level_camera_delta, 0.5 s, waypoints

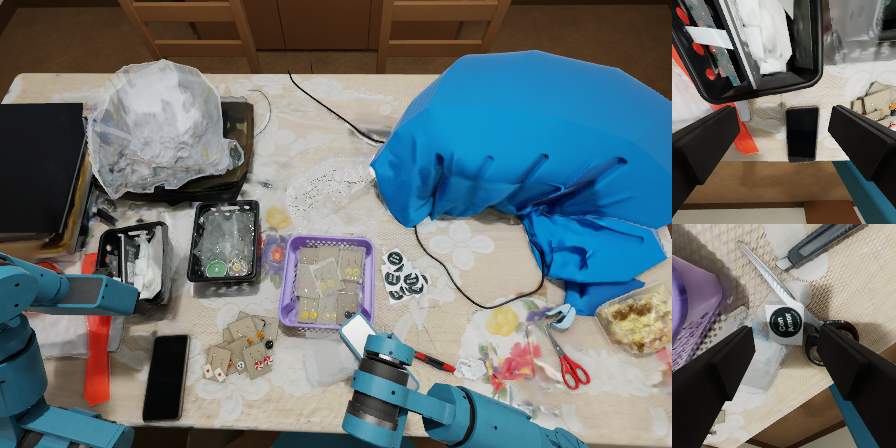R 48 715 23, 0 100 -1, 63 0 -78, 51. L -414 625 111, 0 100 1, 100 0 -2, 72. Camera 766, -3 92 40, 100 3 0

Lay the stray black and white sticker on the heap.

R506515510492496492501 L500500500500500500500
